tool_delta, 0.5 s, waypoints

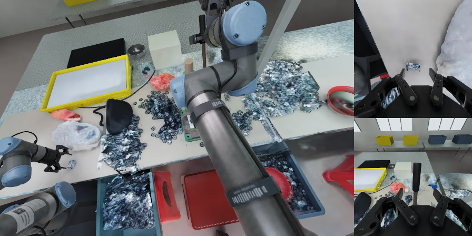R 75 347 546, -14 57 81, 99 0 17, 87. L -741 772 177, 0 100 0, 8 0 100, 72. Camera 822, -10 87 48, 99 12 0

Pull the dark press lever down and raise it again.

R503497518500500500462 L500500500500500500499
